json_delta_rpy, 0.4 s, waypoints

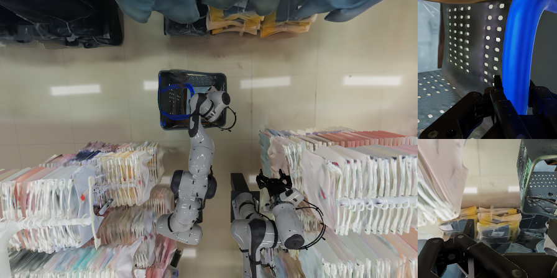R 350 -252 995, 47 2 -88, -1 100 2, 87. L 693 171 608, -1 63 -78, -10 77 63, 28. Camera 624 6 1901, -14 4 -99, 0 -100 -4

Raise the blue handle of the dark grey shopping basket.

{"right": {"grip": 1.00}, "left": {"position": {"x": -18.5, "y": -27.6, "z": 1.1}, "rotation": {"roll": 0.1, "pitch": 0.0, "yaw": 17.3}, "grip": 0.00}}
